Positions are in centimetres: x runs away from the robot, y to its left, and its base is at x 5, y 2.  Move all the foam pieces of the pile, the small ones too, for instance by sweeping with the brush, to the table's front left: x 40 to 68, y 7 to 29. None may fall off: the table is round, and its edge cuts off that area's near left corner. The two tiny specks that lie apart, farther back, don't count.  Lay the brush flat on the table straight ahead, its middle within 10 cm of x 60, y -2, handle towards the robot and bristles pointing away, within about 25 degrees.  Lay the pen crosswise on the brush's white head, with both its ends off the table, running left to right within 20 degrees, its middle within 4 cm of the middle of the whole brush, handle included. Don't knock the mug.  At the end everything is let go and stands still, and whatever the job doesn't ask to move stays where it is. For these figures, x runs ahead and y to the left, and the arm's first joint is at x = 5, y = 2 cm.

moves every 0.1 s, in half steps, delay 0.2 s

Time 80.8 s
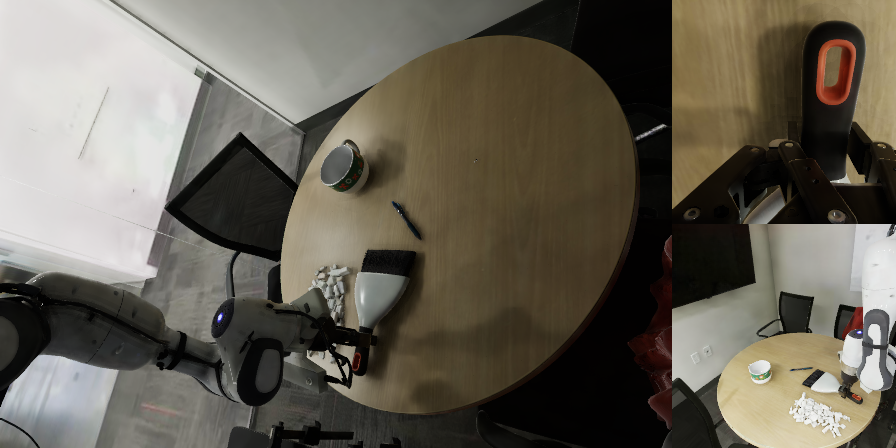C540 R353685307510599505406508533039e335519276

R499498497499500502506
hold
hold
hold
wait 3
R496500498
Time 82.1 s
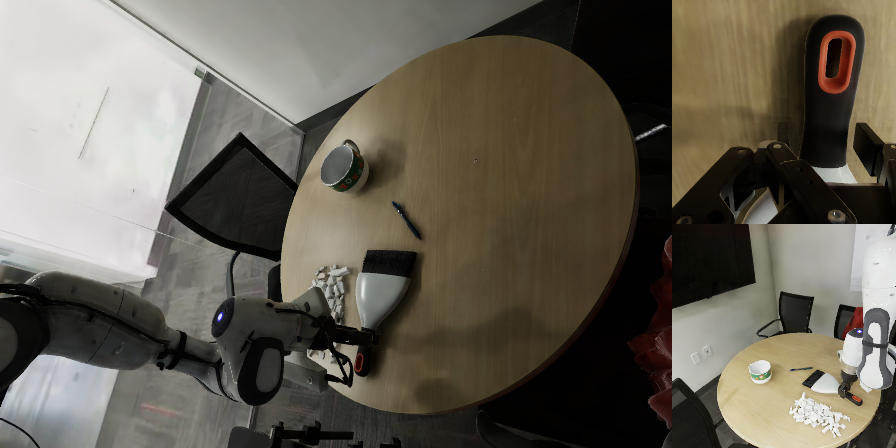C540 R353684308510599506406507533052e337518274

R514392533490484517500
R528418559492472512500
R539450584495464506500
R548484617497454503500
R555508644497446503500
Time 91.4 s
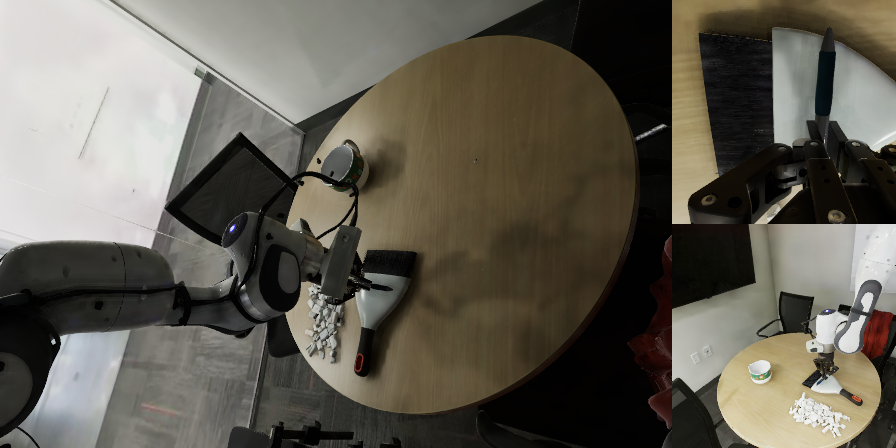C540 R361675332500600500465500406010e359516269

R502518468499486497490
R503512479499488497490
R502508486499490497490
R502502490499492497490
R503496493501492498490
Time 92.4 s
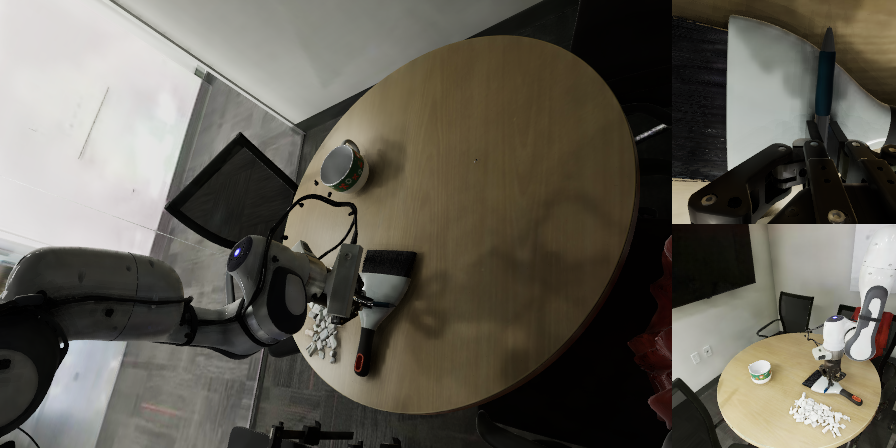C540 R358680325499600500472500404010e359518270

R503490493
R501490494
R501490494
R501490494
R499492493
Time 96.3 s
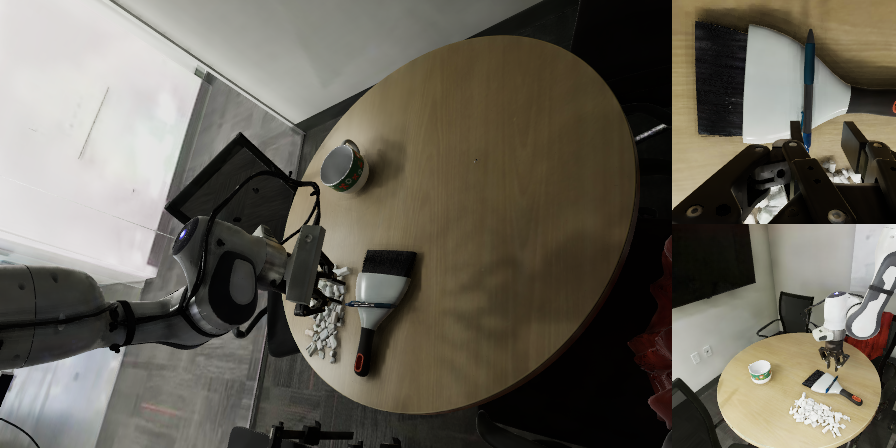C540 R359656325501600500474500403034e356500255

R498494499
R500496500
hold
hold
hold
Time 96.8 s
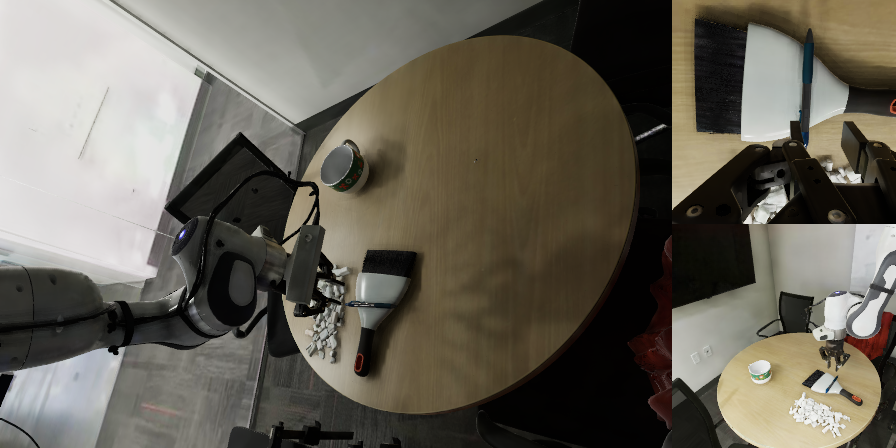C540 R359655324500600500475500403034e357500254

hold
hold
hold
hold
hold
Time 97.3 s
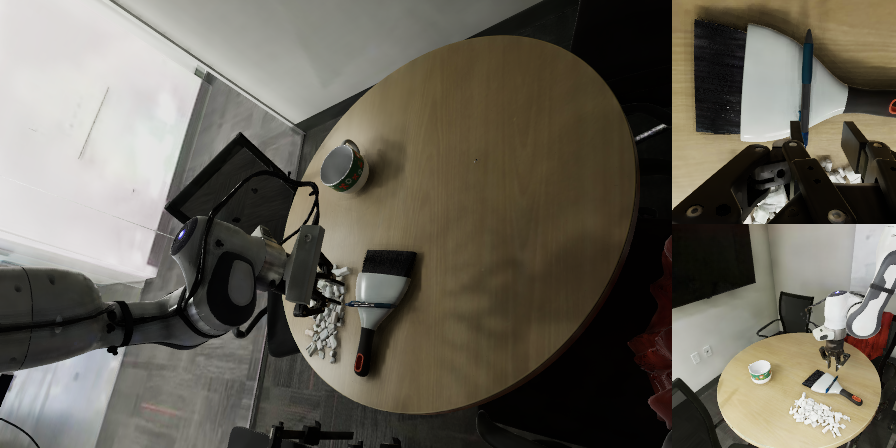C540 R359655324500600500475500403034e357500254

hold
hold
hold
hold
hold
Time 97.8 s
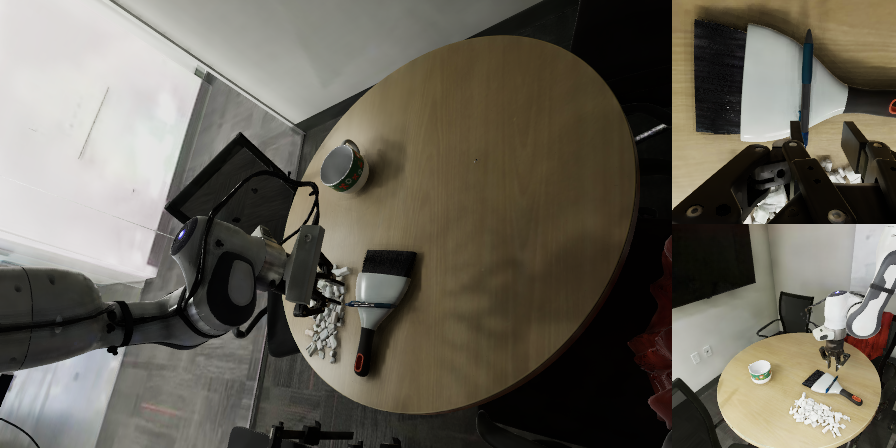C540 R359655324500600500475500403034e357500254

hold
hold
hold
hold
hold
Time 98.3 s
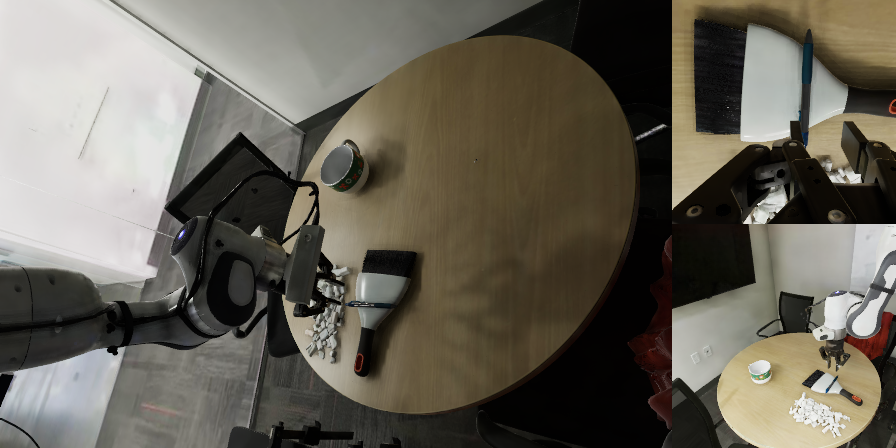C540 R359655324500600500475500403034e357500254

done
